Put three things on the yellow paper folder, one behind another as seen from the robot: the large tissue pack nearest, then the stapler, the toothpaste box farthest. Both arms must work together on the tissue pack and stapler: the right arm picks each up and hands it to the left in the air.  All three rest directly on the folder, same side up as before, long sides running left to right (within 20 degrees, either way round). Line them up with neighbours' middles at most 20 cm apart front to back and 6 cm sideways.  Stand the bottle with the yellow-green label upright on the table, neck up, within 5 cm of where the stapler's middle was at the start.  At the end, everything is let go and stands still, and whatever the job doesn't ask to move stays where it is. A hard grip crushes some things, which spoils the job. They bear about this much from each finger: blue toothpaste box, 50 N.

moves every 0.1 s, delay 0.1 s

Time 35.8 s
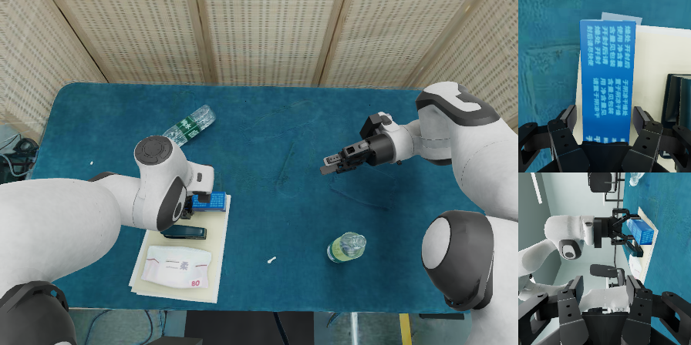C569 R542678318405505470505600501050e581598251 L454714307501600500496500400065e439566233

hold
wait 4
L500490500
L500481500
L496464499
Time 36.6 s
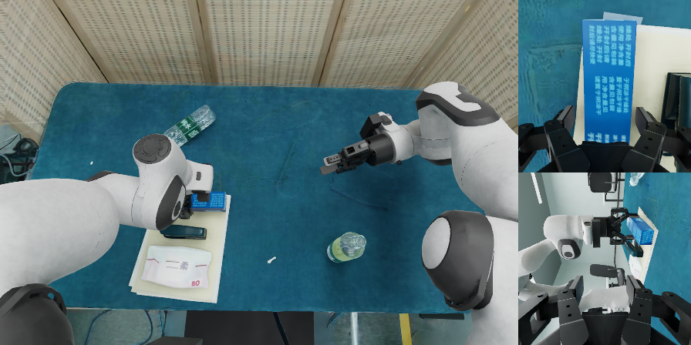C569 R542678318405505470505600501050e581598251 L454712307501600500496500400071e438565231

L493456498
L485453498
L480456499
L481470499
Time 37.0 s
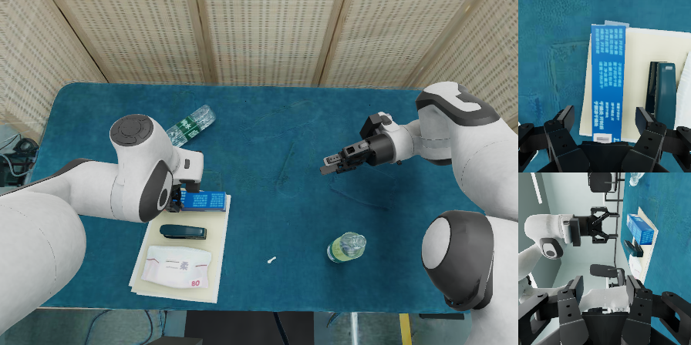C569 R542678318405505470505600501050e581598251 L450694308501600500496500400071e436558218

L486480500
L495493500
L498499501
hold
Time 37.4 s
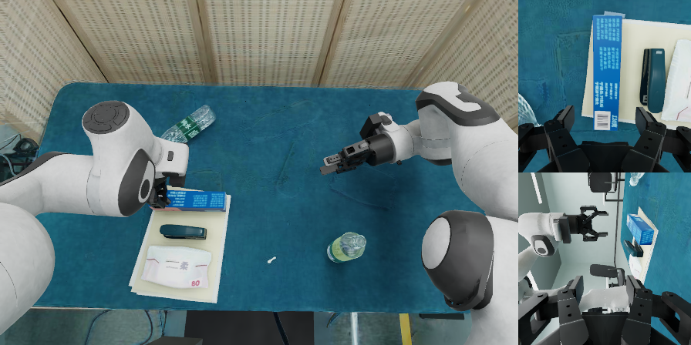C569 R542678318405505470505600501050e581598251 L445686308501600500496500400071e435556211

hold
hold
hold
hold
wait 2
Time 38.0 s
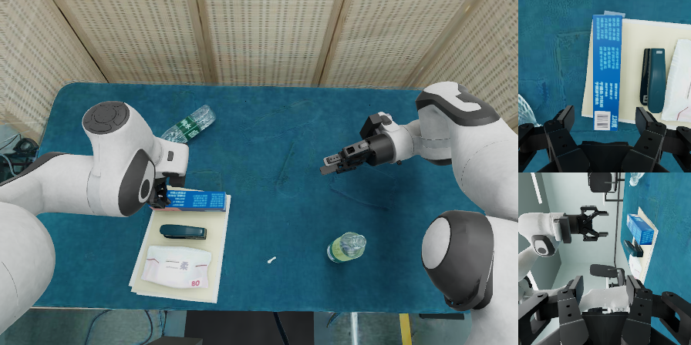C569 R542678318405505470505600501050e581598251 L445687308501600500496500400071e435556212

hold
hold
hold
hold
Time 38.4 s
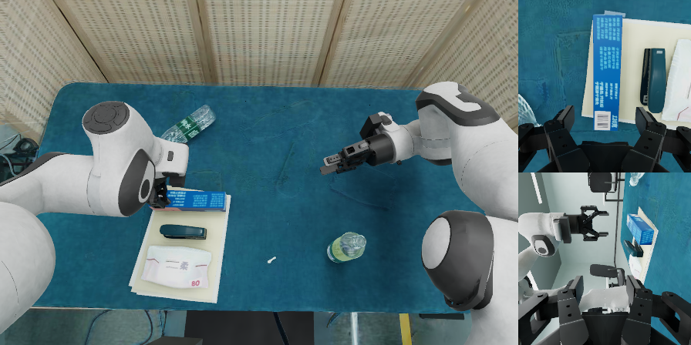C569 R542678318405505470505600501050e581598251 L445687308501600500496500400071e435556212

hold
hold
hold
hold
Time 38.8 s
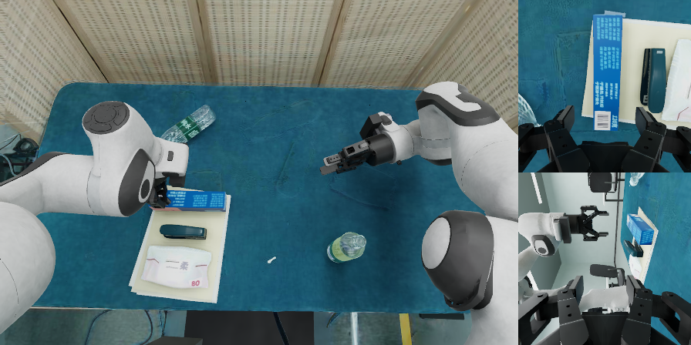C569 R542678318405505470505600501050e581598251 L445687308501600500496500400071e435556212

done
